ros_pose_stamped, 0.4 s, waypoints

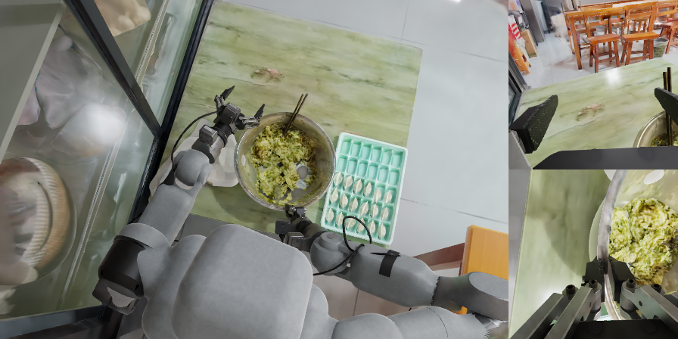R 299 -20 109, 41 44 -80, 78 30 56, 10. L 539 208 238, 95 -14 -28, -15 -99 -1, 100. Camera 45 3 1438, 24 8 -97, 39 -92 2
right_pose: {position: {x: 0.2986, y: -0.0198, z: 0.1086}, orientation: {x: 0.505, y: 0.804, z: 0.310, w: 0.058}}
right_gripper: {position: 0.0100}
left_pose: {position: {x: 0.5390, y: 0.2082, z: 0.2378}, orientation: {x: 0.798, y: -0.062, z: 0.598, w: 0.043}}
left_gripper: {position: 0.1004}

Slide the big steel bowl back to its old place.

right_pose: {position: {x: 0.2955, y: -0.0220, z: 0.1049}, orientation: {x: 0.507, y: 0.803, z: 0.306, w: 0.061}}
right_gripper: {position: 0.0000}
